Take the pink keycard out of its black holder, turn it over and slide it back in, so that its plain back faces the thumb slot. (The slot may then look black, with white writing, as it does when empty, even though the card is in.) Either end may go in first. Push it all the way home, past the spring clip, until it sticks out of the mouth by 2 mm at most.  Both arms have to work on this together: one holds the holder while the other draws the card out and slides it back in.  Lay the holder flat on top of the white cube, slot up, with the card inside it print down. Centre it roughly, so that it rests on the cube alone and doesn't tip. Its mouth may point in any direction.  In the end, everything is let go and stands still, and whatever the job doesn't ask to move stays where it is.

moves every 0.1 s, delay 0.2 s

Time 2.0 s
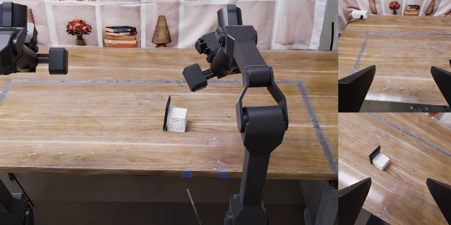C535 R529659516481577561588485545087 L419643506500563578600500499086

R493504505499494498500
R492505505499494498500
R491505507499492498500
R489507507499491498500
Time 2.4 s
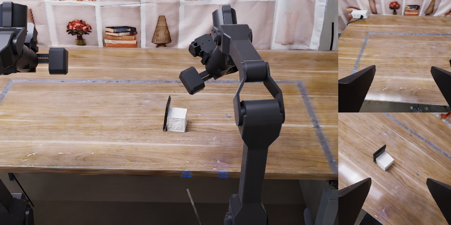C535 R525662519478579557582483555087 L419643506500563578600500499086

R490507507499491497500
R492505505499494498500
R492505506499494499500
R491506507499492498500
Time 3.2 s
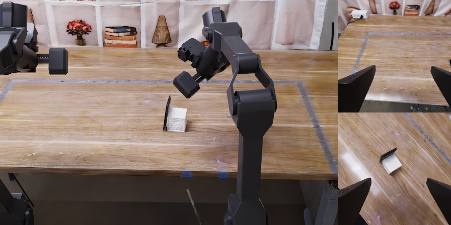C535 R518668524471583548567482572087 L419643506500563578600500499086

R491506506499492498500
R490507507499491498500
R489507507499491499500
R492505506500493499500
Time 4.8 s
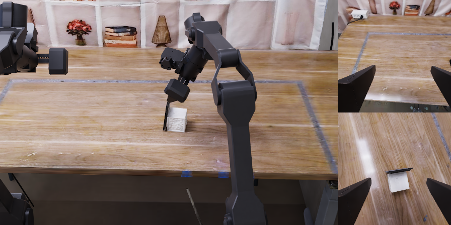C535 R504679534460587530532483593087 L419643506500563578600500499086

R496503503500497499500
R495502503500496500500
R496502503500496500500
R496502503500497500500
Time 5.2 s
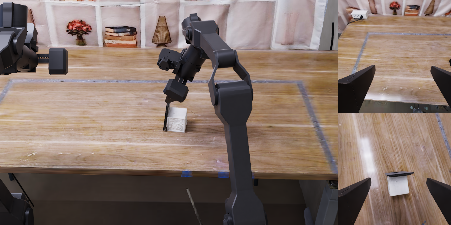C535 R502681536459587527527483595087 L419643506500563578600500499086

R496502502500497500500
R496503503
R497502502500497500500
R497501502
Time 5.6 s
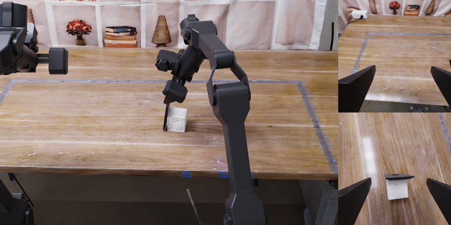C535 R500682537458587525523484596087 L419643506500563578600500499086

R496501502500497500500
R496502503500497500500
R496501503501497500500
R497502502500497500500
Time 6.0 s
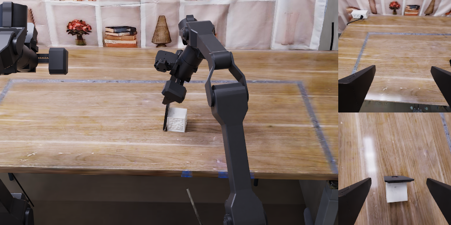C535 R499683537457588523520484597087 L419643506500563578600500499086

R497502502
R497501502500497500500
R497501502
hold
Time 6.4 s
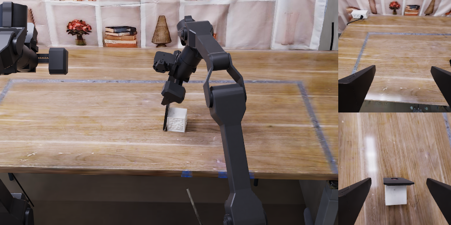C535 R498684538457588521516484597087 L419643506500563578600500499086

hold
hold
hold
R504504500499500500500
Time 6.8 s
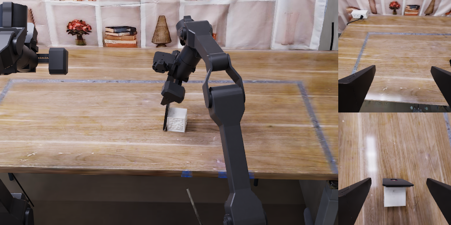C535 R497684539456588521514484598087 L419643506500563578600500499086

R509508501497501500500
R511512500496501500500
R511511500496501501500
R509510501496501501500
R503510501497500500495
R499509501498500500495
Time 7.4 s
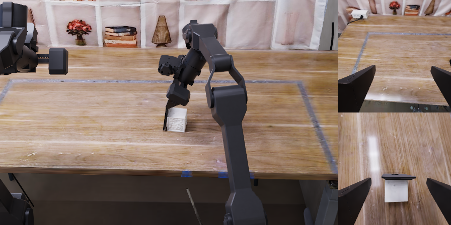C535 R502688539456588517516489598087 L419643506500563578600500499086

R497510501
R497510501499500500500
R497509500
R498505500499500500500
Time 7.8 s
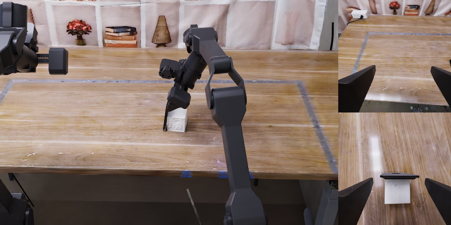C535 R502692539456589515516492598081 L419643506500563578600500499086

R498504500499500500496
R498504500
R497506501
R497506501499500500500
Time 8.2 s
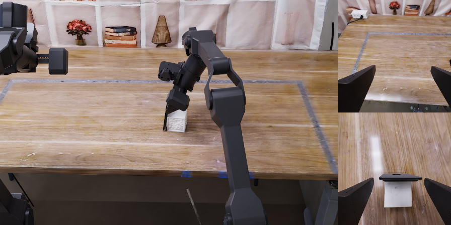C535 R501694539456589514516493598076 L419643506500563578600500499086

R498505500
R498504500
R498504500499500500500
R498505501
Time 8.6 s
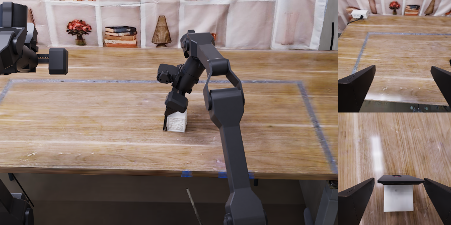C535 R500696540456589513516494598077 L419643506500563578600500499086

R498505501
R498504500
R497504500499500500500
R499503500
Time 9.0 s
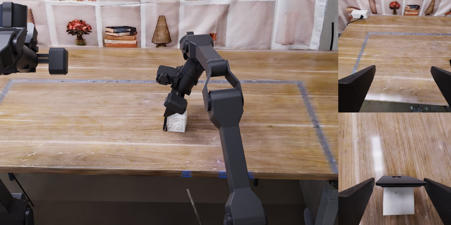C535 R499698540456589512516494598077 L419643506500563578600500499086

hold
R500500498
R500498496
R500498496
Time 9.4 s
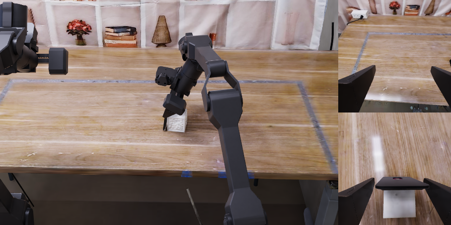C535 R499699540456589512517495599077 L419643506500563578600500499086

R500499498500500500464
R499500499500499499464
R499500499500499500477
R500499500500500500480
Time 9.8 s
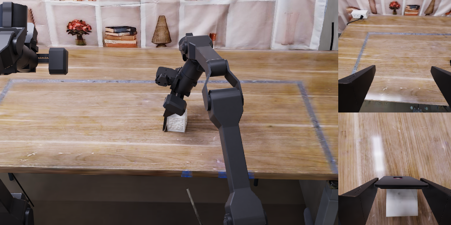C535 R499698539456589512516495599062 L419643506500563578600500499086

R500500500500500500480
R500499500500500500480
hold
hold
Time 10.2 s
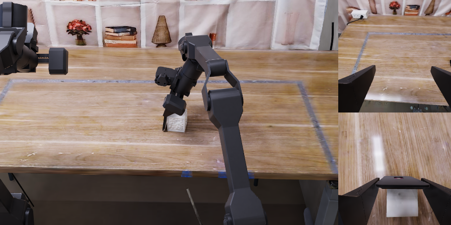C535 R499698539456589511516495599061 L419643506500563578600500499086

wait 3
R494497498501501500490
R489495497502502501490
R486494496502502501490
R487493496502502501490
R493495498
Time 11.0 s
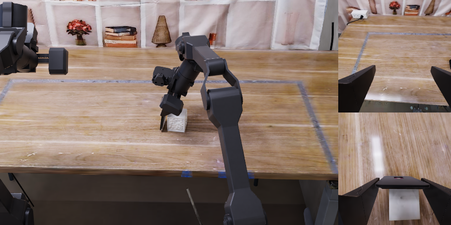C535 R496697538456589513518494598061 L419643506500563578600500499086

R493498495500502501490
R490499492
R489500490499503501490
R488500490499503501490
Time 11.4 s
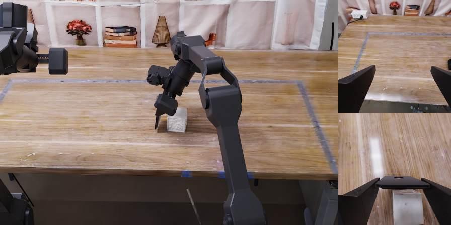C535 R492696536455588515520493598061 L419643506500563578600500499086

R489500490499504501490
R489500491499504500490
R492500493
R491500492499502501490
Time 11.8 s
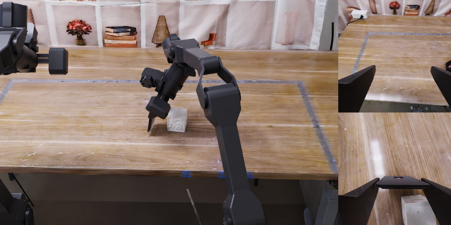C535 R488696532455588516525495597061 L419643506500563578600500499086

R491500491499503501490
R489500490499503501490
R488500490498503501490
R489500490499503501490
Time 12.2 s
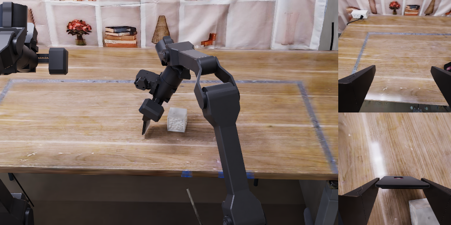C535 R484696529455588517528496596061 L419643506500563578600500499086

R489500490499504501490
R493501494
R496506497
R499510498
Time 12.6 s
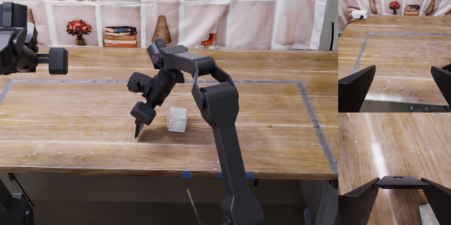C535 R479696525455588517532498595061 L419643506500563578600500499086

R505510497
R510507496
R511505496
R511506496
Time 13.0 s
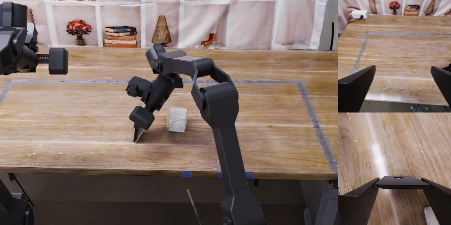C535 R480699524454587518533498594061 L419643506500563578600500499086

R510507496
R511507497
R510508496
R510509497
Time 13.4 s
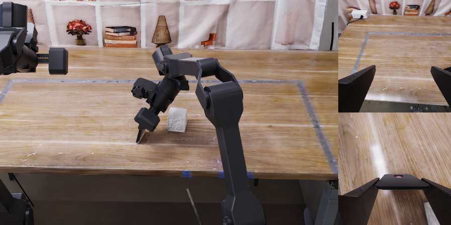C535 R483699523453586518532498595061 L419643506500563578600500499086

R509510497
R509510497
R508511497
R508511497
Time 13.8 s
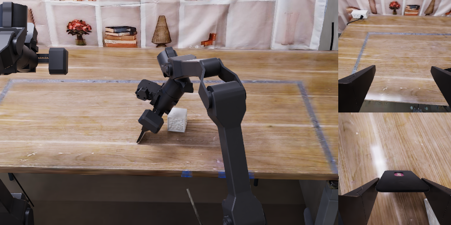C535 R485700522452586519532498595061 L419643506500563578600500499086

R508511497
R507511497
R506510497
R506511497
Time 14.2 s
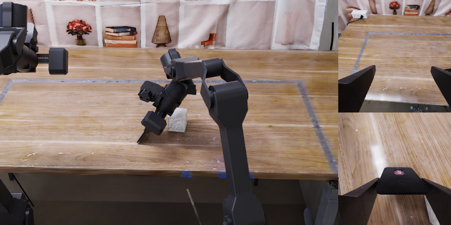C535 R487700521452585519532498595061 L419643506500563578600500499086

R506511497
R505512497
R506513497
R506512497
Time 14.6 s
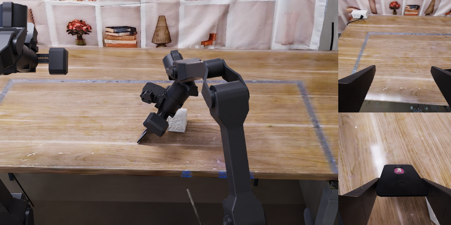C535 R488701521452586519532497595061 L419643506500563578600500499086

R505513497
R505512498
R505512497
R503510498
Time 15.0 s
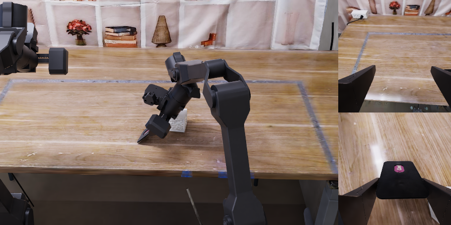C535 R490703520452586519533498594061 L419643506500563578600500499086

R503510498
R502508498
R501507498
R501507498
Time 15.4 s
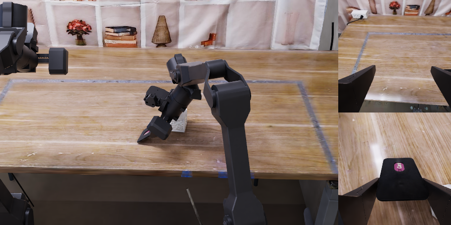C535 R491704520452586519533498594061 L419643506500563578600500499086

R500507498
R501508498
R500506499
R501507498
R501507499
R501507498
R501506498
R500506499
R501507498
R502508498
R503510498
R503510498
R504510497
R502508498
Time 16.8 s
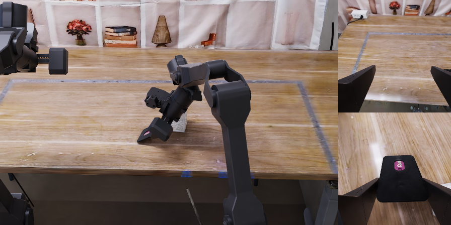C535 R491705520453586519533498594061 L419643506500563578600500499086

R501506498
R501504499
R501505498
R501504499
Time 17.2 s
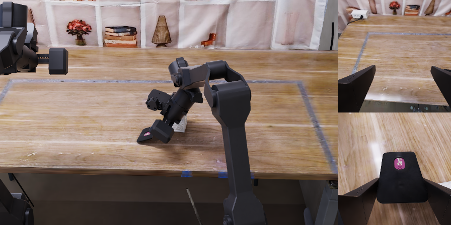C535 R492707520453587518533498594061 L419643506500563578600500499086

R500504498
R500504498
R501505498
R501505498
R501504499
R500504499
R500503499
R500503498
R500504499
R500503499
R500503499
R500504499
R500504498
R501504499
R500504498
R498497499
R498492499500499500490
R497488499
R496486500502499501490
R496486500
R493488499508496501490
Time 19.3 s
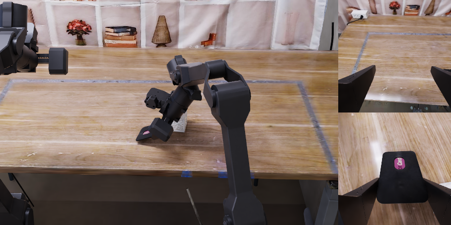C535 R492704520454587518532497595061 L419643506500563578600500499086

R490489498513492501490
R492493498511493500490
R491494497511493500490 L502502498500503503500
R490493496512492501490 L504506496500506506500
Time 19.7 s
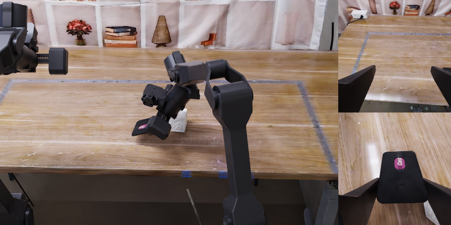C535 R488700519452584525526487596061 L419643506500563578600500499086

R490494497511493501490 L503506496500506506500
R490493497512493501490 L504505496500506505495
R489492496513492501490 L504505495501506506495
R490494496511493501490 L504504496501505505500
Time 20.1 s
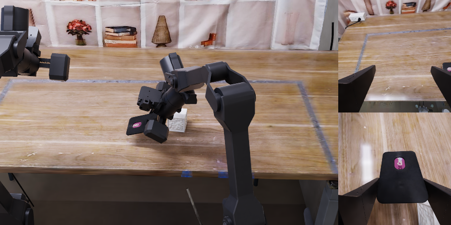C535 R485697518448579532517473595061 L420645505501563578599507493085

R490494497512493501490 L504505496501506506500
R489493497513493501490 L504505495501507506500
R491494497512494500490 L503505496500506506500
R490494496511494501490 L504504496500506506500
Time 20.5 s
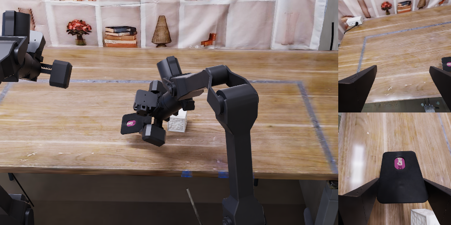C535 R481695517444572539508457590061 L421647503503562578598515485082

R489493496513493501490 L505505496501506506500
R490493497512494501490 L503506496501506506500
R490493496512494501490 L504505496501506506494
R489492496514494501490 L504505495500507506494
